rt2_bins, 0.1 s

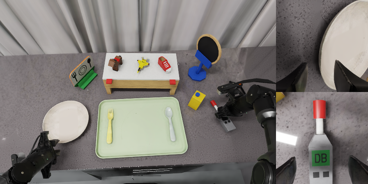R 306 -378 59, 21 -1 -98, 30 -95 8, 67. L 177 312 61, 58 -1 -81, 81 0 58, 34. Camera 4 -2 722, 53 0 -85, -2 -100 -1

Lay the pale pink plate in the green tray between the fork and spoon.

0 128 128 121 129 133 128 86 132 128 123 128 128 127 166
